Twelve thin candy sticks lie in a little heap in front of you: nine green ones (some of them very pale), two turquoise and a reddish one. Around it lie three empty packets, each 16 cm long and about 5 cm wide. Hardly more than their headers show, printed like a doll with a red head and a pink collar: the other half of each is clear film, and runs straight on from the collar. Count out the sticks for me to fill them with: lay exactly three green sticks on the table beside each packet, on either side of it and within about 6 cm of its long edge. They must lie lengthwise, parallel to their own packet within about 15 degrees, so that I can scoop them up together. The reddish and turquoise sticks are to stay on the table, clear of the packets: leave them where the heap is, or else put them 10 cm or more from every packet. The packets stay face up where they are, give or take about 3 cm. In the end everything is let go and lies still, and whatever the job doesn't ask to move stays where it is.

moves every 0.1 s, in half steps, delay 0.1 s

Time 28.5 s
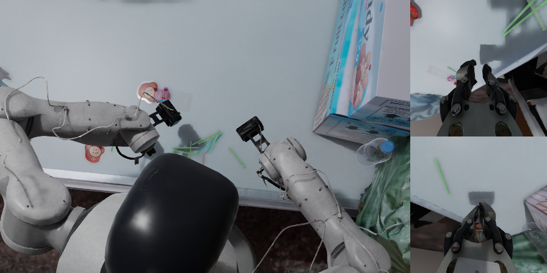C581 R545923298501599513581491558000e576832225 L457927310497600502552503414014e386821310

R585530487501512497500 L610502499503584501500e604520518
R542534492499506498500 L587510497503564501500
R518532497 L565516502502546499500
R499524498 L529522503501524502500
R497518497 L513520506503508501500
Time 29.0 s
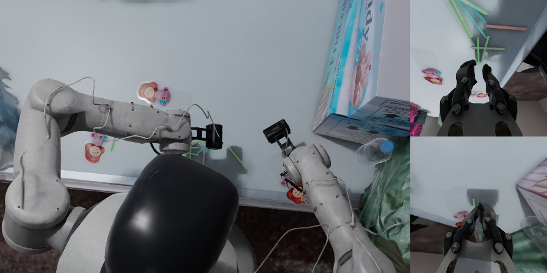C581 R560929297504599514585489552000e578831220 L480929306499600503496503400014e407825314

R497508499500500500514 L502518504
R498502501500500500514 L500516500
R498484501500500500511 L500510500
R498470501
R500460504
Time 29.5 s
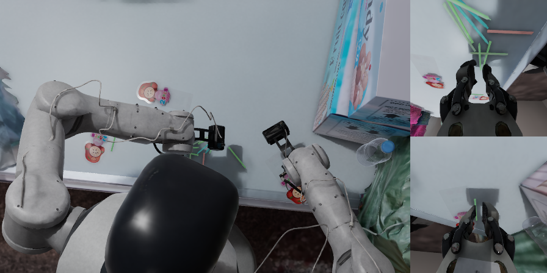C581 R559929296504599513585489552014e578832219 L480932307499600504494504400014e409826313

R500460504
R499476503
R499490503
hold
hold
